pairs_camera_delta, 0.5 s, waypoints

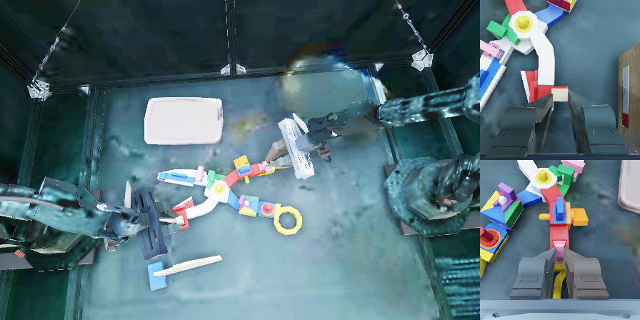R 76 7 798, -64 42 64, -26 -91 33, 8. L -148 142 716, 46 18 87, 31 89 -34, 17. Camera 795, -1 -37 -93

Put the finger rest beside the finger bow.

R: position x=+2 y=+7 z=+1 rotation rx=-0.5 ry=+0.4 rz=-1.0 grip=-8 | L: position x=+0 y=+5 z=+17 rotation rx=+0.0 ry=+0.1 rz=+0.1 grip=-14
